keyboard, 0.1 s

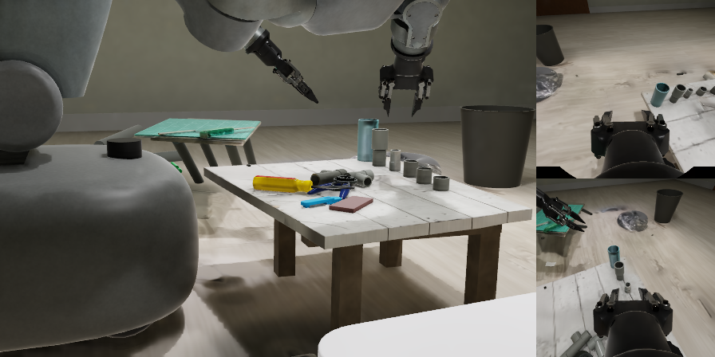R 251 117 1255, 7 70 71, 100 0 -9, 43. L 103 112 1553, 70 71 6, 9 0 -100, 65. Camera 459, 0 19 98, 100 0 0

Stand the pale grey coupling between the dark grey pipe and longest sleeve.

esc
